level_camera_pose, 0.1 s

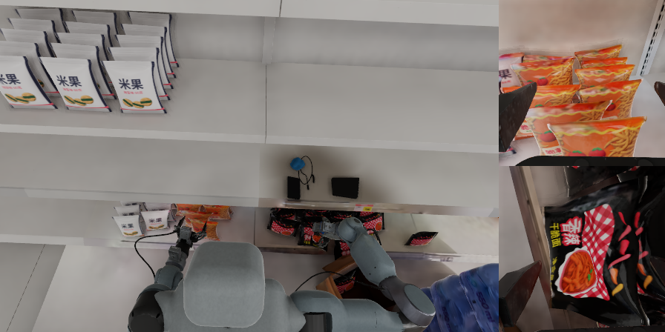R 369 1368 494, -23 93 29, 21 -24 95, 99. L -216 1217 504, 21 27 94, 98 -1 -22, 101. Camera 1602, 2 84 55, 100 -2 0
R592842374477593529521476595099 L446804376521527594598499478101

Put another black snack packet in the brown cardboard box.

R593845374477593529521476595101
